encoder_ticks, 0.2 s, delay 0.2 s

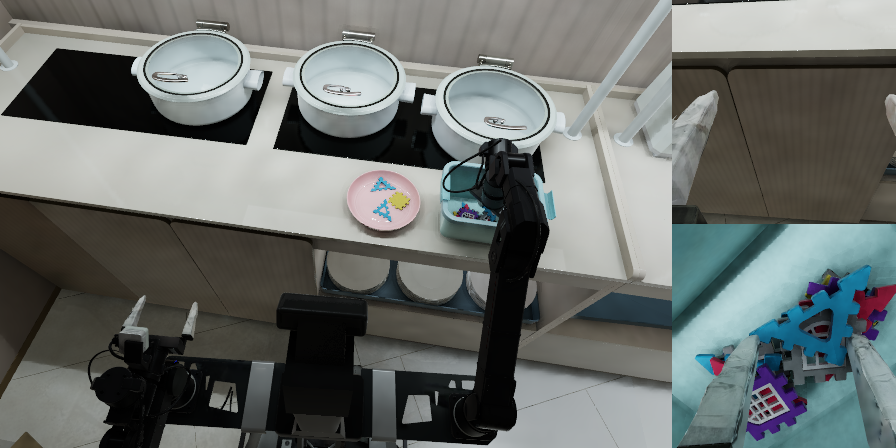R joints -3 142 -138 71 -13 44, 473 -390 44, 21 -24 -95, -74 -67 0, 53. L joints -1 2 1 -1 -1 2, 134 330 112, 100 -1 -6, -1 -100 -6, 99. Camera -120 -27 894, 52 3 -85, 8 -100 1
2015,3660,483,2861,1897,2548,53,2040,2070,2060,2040,2038,2074,99

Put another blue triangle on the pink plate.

2054,3535,579,2766,1940,2473,45,2040,2070,2060,2040,2038,2074,99
